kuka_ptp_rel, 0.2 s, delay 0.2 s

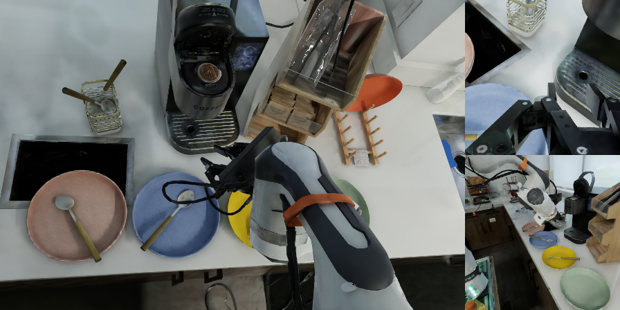R joints 4 -6 -5 -140 87 151 57, 576 42 176, 60 48 -64, 68 -73 10, 38. Camera 300 201 864, 36 -27 -89, -10 -96 25

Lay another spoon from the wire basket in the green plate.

PTP_REL {A1 2.40, A2 5.12, A3 2.41, A4 6.14, A5 7.31, A6 1.10, A7 -8.93}
GRIP(38.2)
